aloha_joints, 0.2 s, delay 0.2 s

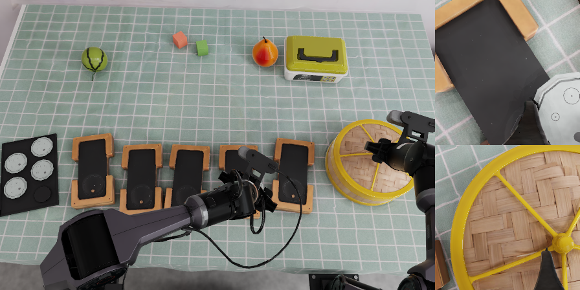R joints -19 80 -54 2 42 4, 310 -417 140, 45 -17 -88, -37 -93 0, 43. L joints -64 113 -80 25 41 -48, 248 -96 69, 36 -24 -90, -55 -83 0, 53. Camera 9 -4 872, 40 -1 -91, -1 -100 1
[-1.115, 1.977, -1.402, 0.436, 0.724, -0.844, 0.53, -0.337, 1.397, -0.936, 0.044, 0.726, 0.062, 0.44]

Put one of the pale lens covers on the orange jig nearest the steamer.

[-1.144, 2.157, -1.704, 0.313, 0.798, -0.583, 0.40, -0.337, 1.397, -0.936, 0.044, 0.726, 0.062, 0.42]
